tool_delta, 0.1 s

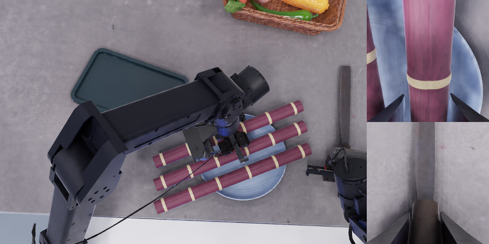R 296 836 239, 17 62 77, 98 -6 -17, 26. L 42 814 283, 10 99 4, -36 0 93, 37. Camera 852, -7 93 36, 100 7 0

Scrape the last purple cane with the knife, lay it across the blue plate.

R505487502509503502474 L500500500
